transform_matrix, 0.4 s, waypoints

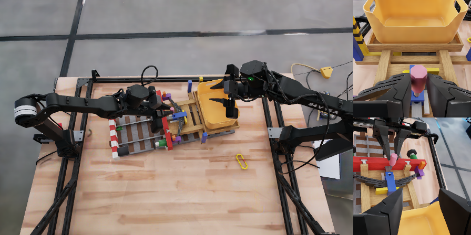R 131 -137 269, 23 83 -52, 95 -6 32, 35. L 120 24 162, 18 -85 -49, -98 -20 0, 14. Camera -315 -10 1017, 43 1 -90, -1 -100 -1
right matrix: -0.236 0.945 0.226 0.131 0.560 -0.059 0.827 -0.137 0.795 0.321 -0.515 0.269; gripper: 0.035
left matrix: 0.099 -0.979 0.179 0.120 -0.484 -0.205 -0.851 0.024 0.870 -0.002 -0.494 0.162; gripper: 0.014

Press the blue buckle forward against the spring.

right matrix: -0.172 0.981 0.094 0.142 0.855 0.102 0.508 -0.082 0.489 0.168 -0.856 0.206; gripper: 0.036
left matrix: 0.099 -0.979 0.179 0.120 -0.484 -0.204 -0.851 0.024 0.869 -0.002 -0.494 0.162; gripper: 0.000
